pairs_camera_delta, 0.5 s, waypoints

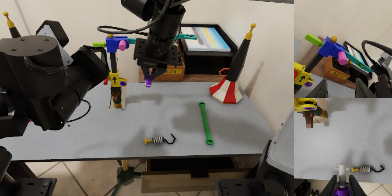R 5 -61 479, -20 56 80, 98 15 14, 14. L -114 -94 395, 16 -63 76, 77 -40 -50, 32. Camera 465, 3 -75 -66

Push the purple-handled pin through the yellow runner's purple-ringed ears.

R: position x=+0 y=-1 z=-1 rotation rx=+0.3 ry=-0.2 rz=+0.2 grip=-14 | L: position x=+86 y=+97 z=+12 rotation rx=-7.8 ry=+30.4 rz=-20.1 grip=+1
